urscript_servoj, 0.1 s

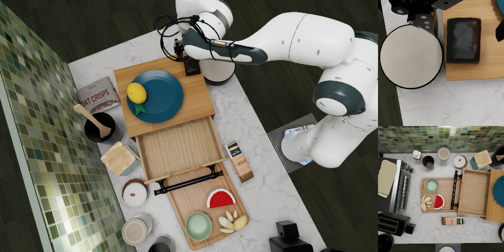R joints -57 16 0 -99 -3 114 45, 329 -539 203, -1 1 -100, 98 -21 -1, 89. Camera 551 -66 1127, -9 -21 -97, -92 39 1
servoj([-1.0029, 0.2768, -0.0044, -1.7321, -0.0478, 1.9984, 0.7904])
rq_move(0)

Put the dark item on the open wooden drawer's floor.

servoj([-1.0023, 0.3064, -0.0023, -1.7984, -0.0512, 2.1028, 0.8036])
